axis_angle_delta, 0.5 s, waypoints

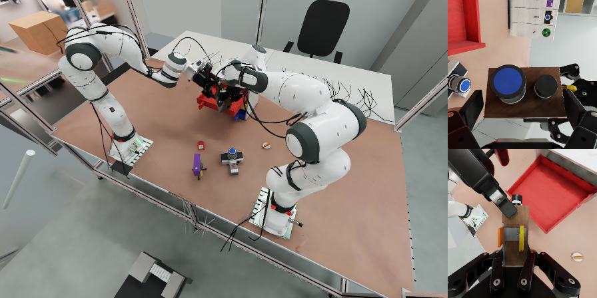R 281 -58 370, -6 40 -91, 66 -67 -34, 49. L 336 -3 377, -11 -92 -38, 6 -39 92, 88. Camera -466 -403 1069, 53 25 -81, 43 -90 0

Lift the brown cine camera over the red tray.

right rotation: -0.77 0.63 -0.09 0.1; gripper: 0.9
left position: 0.4 -0.6 0.2; rotation: -0.97 -0.26 -0.02 0.4; gripper: 8.4
